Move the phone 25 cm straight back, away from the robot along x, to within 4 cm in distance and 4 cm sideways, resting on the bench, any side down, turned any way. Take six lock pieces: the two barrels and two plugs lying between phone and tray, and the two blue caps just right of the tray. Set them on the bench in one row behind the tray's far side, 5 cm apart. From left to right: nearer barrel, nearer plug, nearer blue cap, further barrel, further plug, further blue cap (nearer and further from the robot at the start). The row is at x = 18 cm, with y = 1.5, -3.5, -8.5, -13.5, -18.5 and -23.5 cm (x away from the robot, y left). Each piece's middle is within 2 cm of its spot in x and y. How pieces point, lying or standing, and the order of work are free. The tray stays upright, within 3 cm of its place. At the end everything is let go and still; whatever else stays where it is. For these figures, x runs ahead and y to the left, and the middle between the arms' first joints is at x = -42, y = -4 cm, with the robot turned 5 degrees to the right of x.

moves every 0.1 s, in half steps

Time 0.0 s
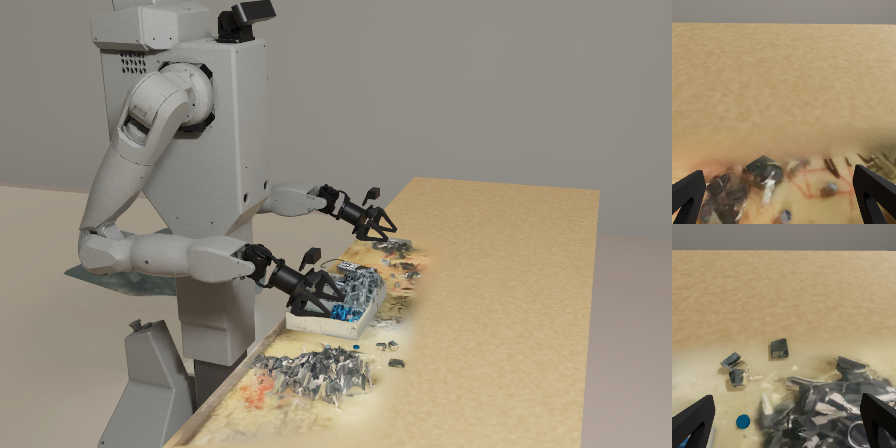C520 R498690622586537465463500407089e351678683 L539689736586538465463498407089e389677788

R500506504497486510460
R502506512494472517460
R501506508489466521460
R500504506486466520476
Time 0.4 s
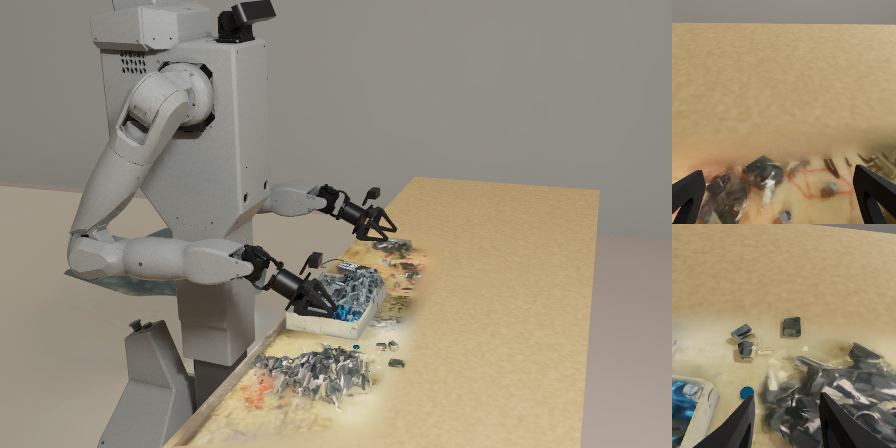C520 R496694624585547478478493403036e348677672 L539689736586538465463498407090e389677788

R504500509488466519492
R505500507488466519500
R504502511488466519500
R504502509488464519500
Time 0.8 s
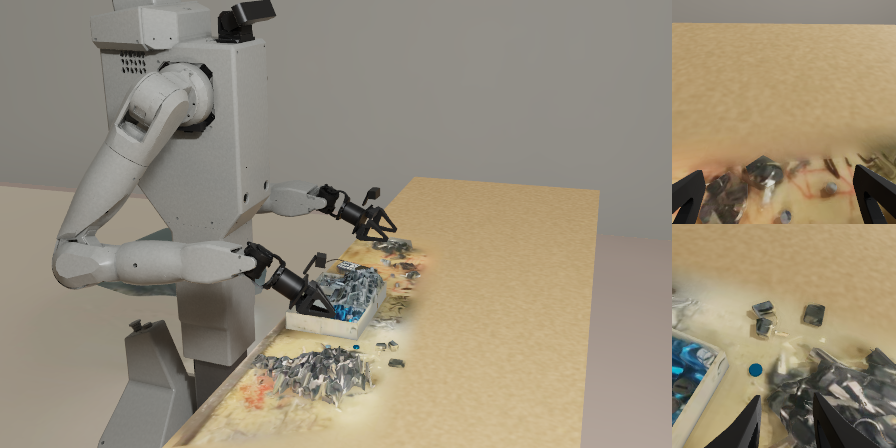C520 R496696626581558494502486401032e347674651 L539689736586538465463498407090e389677788

R503504507489464521500
R504504505489464521500
R504506505489466521500
R503506503489466521500
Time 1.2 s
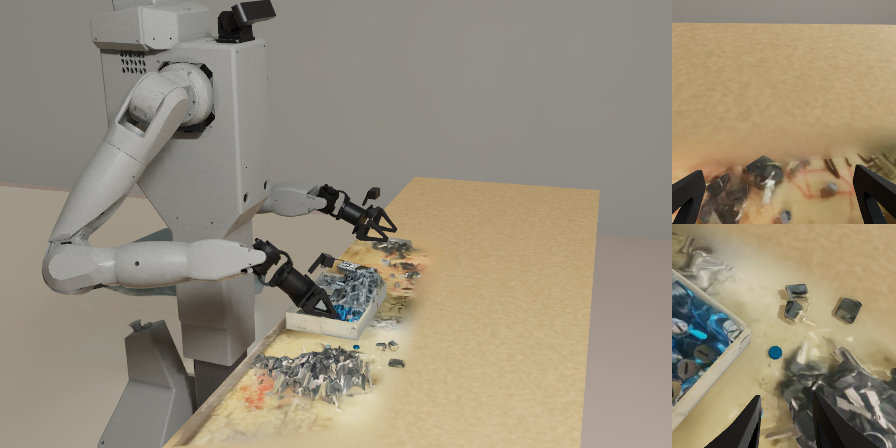C520 R495698628571570508528483405032e349669630 L539689736586538465463498407090e389677788

R503506503488466519500
R504506499486466520500
R504506499486466520500
R504504499489466521500
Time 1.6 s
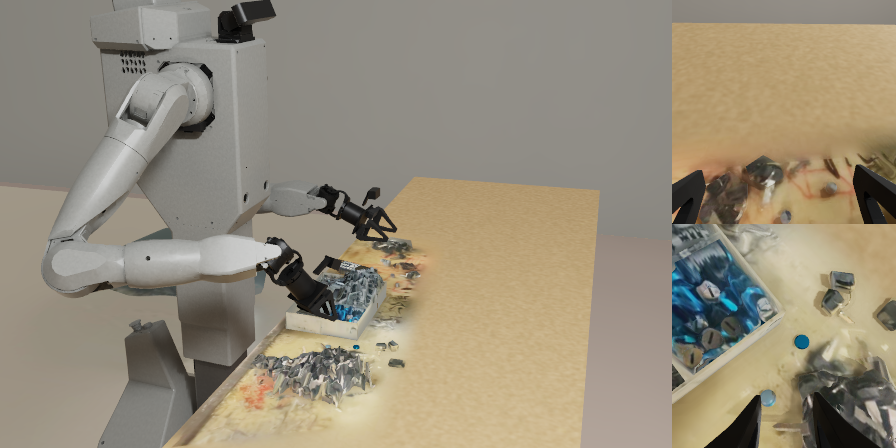C520 R495701631556581519552484416032e357661611 L539689736586538465463498407090e389677788

R506502493488468519500
R508502493486468520500
R508502493488468519500
R506502493488466519500
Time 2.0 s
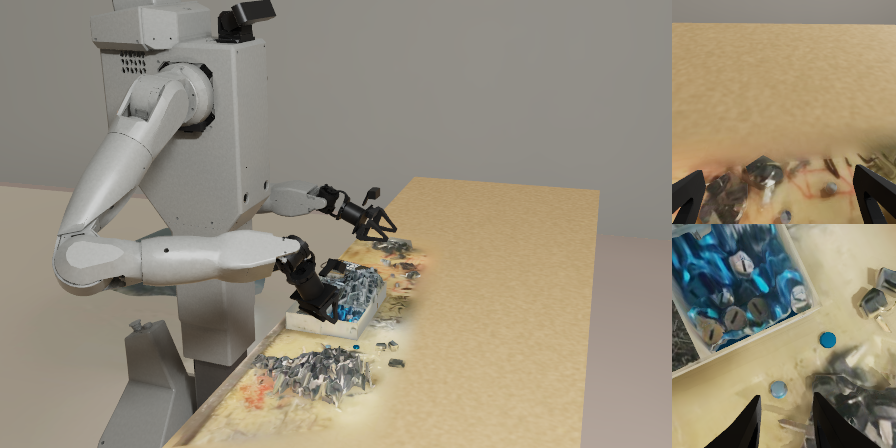C520 R494704633538589525571489430032e368654597 L539689736586538465463498407090e389677788

R509502490488464519500e574458440
R509502490486462520500e576464448
R509504490487462522500e580470457
R509506490488460524500e585476464
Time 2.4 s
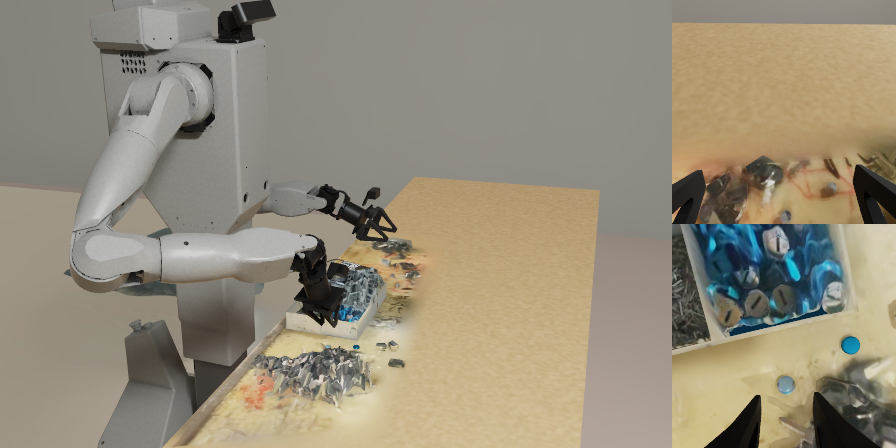C520 R493707634520594526584496446032e378649590 L539689736586538465463498407090e389677788

R511506489491472516500e562486479
R515506488492484507500e539494490
R515504490496494500500
R507508497
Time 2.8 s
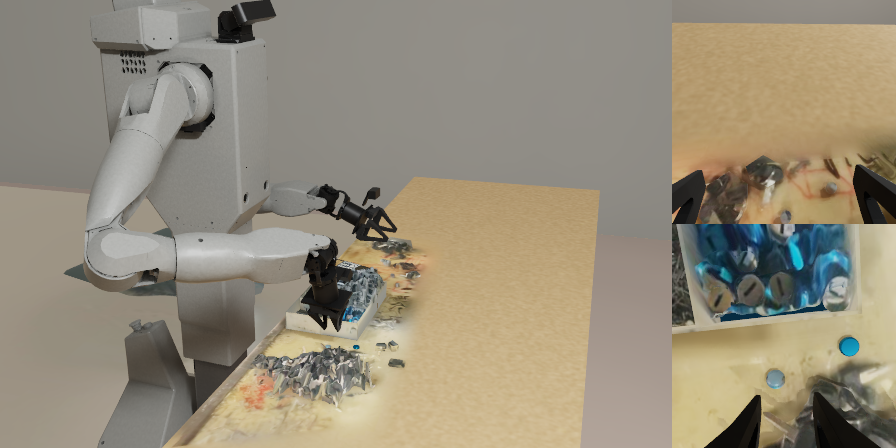C520 R495709631513596523589498455032e385648587 L539689736586538465463498407090e389677788

R501512504
R501510502
R497506503
R497502503
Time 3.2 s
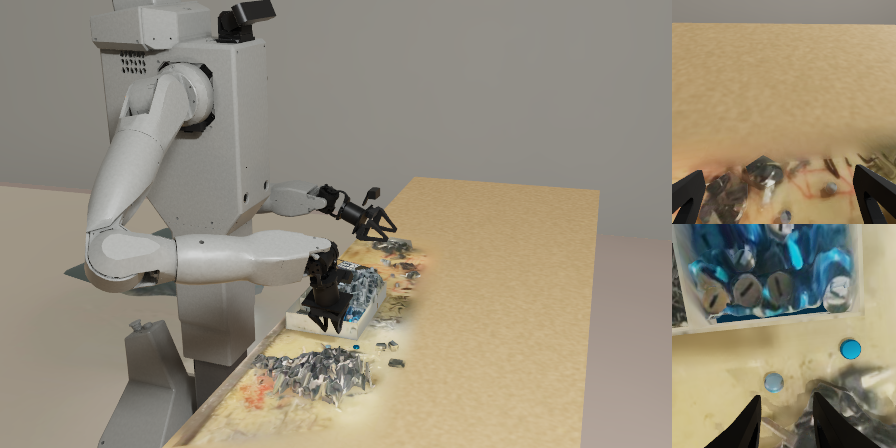C520 R495710631513596523589499455032e385649588 L539689736586538465463498407090e389677788

hold
hold
R493516505
R489530506
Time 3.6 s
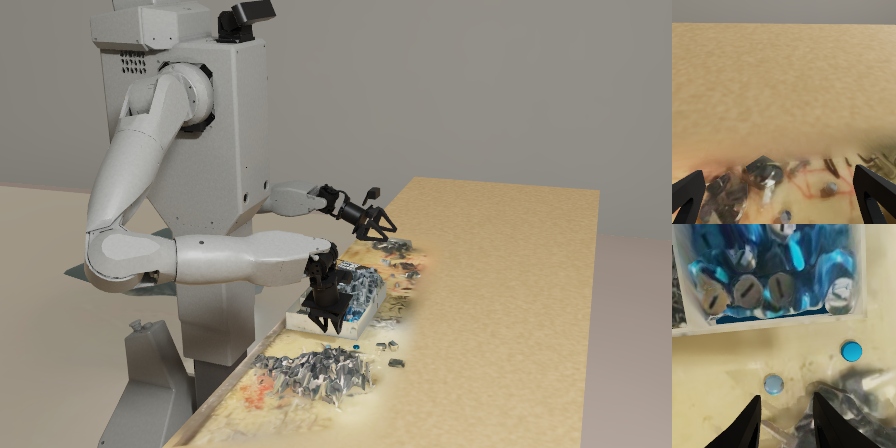C520 R495711632514596523589498455032e385649588 L539689736586538465463498407090e389677788

R485536506
R484532508
R493524505
R499518503
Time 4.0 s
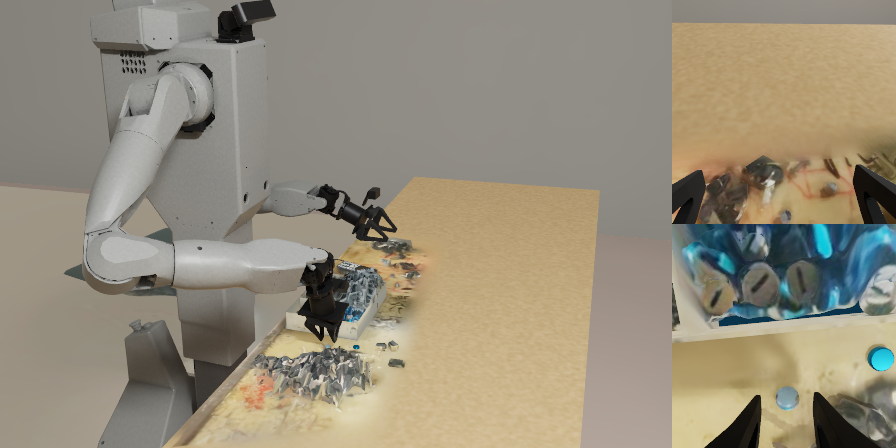C520 R493717632513596523589499455032e383650590 L539689736586538465463498407090e389677788

R501516502
R499516503
R498518501
R498518501e497516514
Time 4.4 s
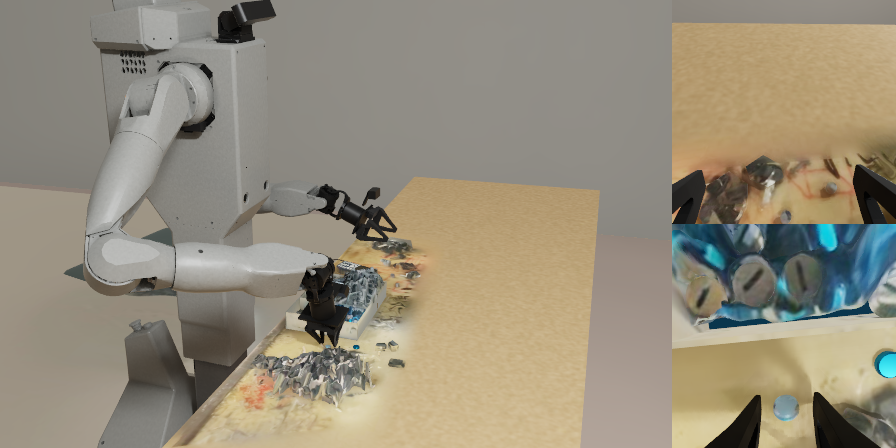C520 R493720632513596523590499456032e383651591 L539689736586538465463498407090e389677788

R499512503e496514512
R496510506
R499506503
R499506503
R499506503
R499506503
R499506503
R499506503
R499506503
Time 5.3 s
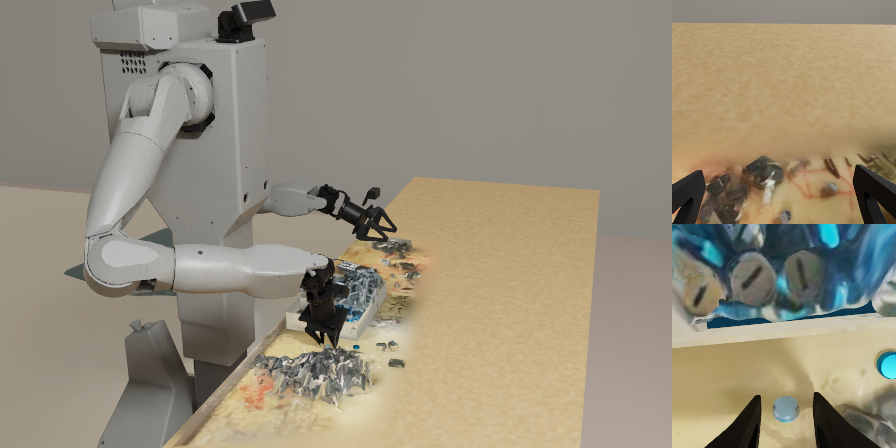C520 R493720632513596524590499456032e383653592 L539689736586538465463498407090e389677788

R499506503500500500477
R499506503500500500477
R502506499499502498488
R504506499499502498494
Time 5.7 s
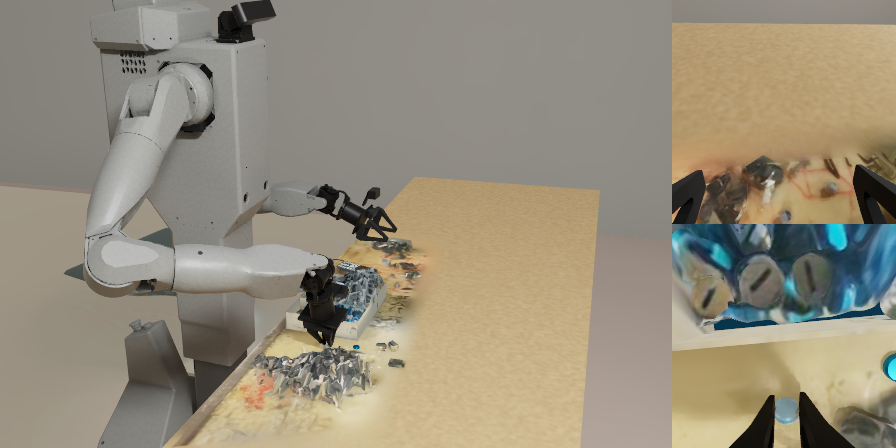C520 R493720633512596525590500456015e383653592 L539689736586538465463498407090e389677788

R504506499499500498494
R504506499499500498494
R504506499
R504506499
R504506499
R504506499
R504506499
R504506499
R504506499
R504506499
R504480499
R504454499
R509432496
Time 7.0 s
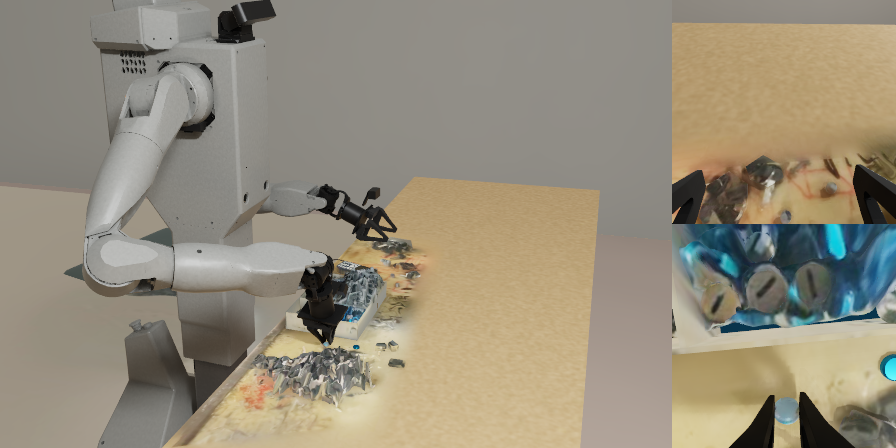C520 R492717634512596525590500456015e383652591 L539689736586538465463498407090e389677788

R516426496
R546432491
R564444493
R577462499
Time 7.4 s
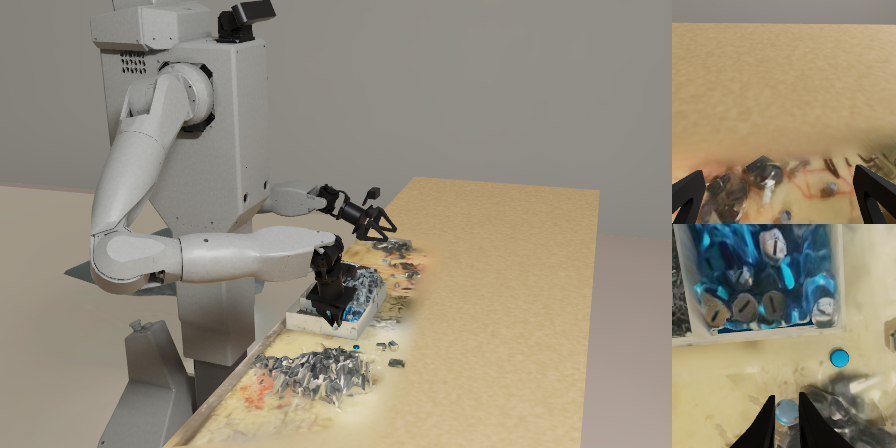C520 R499706633512596524590500456010e389651589 L539689736586538465463498407090e389677788

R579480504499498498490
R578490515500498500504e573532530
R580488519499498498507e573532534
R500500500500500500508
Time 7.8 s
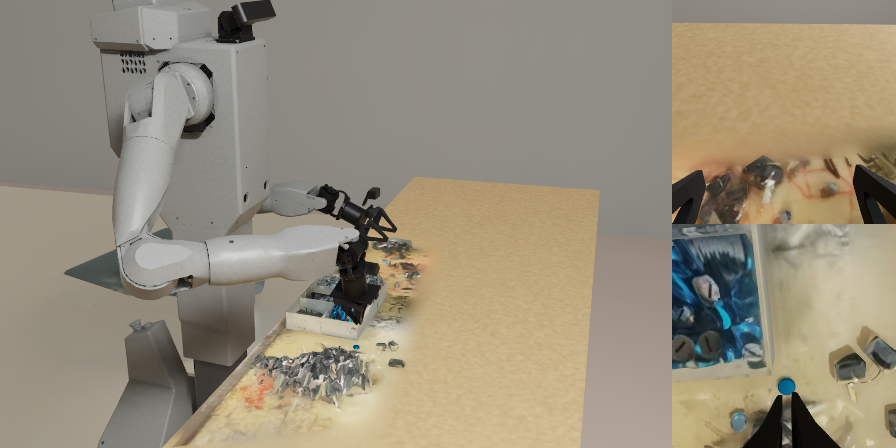C520 R512706635513596523590499456006e401655594 L539689736586538465463498407090e389677788

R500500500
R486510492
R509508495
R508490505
